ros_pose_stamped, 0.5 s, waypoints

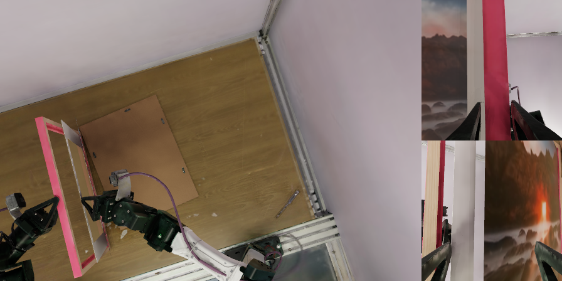R 347 81 278, 50 76 -40, 0 -47 -88, 70. L 367 169 323, 52 -85 -6, 1 -7 100, 21. Camera 331 -248 1233, 8 -2 -100, -29 -96 0
right_pose: {position: {x: 0.3467, y: 0.0809, z: 0.2783}, orientation: {x: -0.827, y: 0.137, z: -0.222, w: 0.498}}
right_gripper: {position: 0.0701}
left_pose: {position: {x: 0.3670, y: 0.1694, z: 0.3234}, orientation: {x: 0.705, y: 0.187, z: 0.196, w: 0.656}}
left_gripper: {position: 0.0208}

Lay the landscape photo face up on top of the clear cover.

right_pose: {position: {x: 0.3439, y: 0.0630, z: 0.2427}, orientation: {x: -0.906, y: 0.113, z: -0.257, w: 0.318}}
right_gripper: {position: 0.0703}
left_pose: {position: {x: 0.3669, y: 0.1694, z: 0.3234}, orientation: {x: 0.705, y: 0.187, z: 0.196, w: 0.656}}
left_gripper: {position: 0.0000}
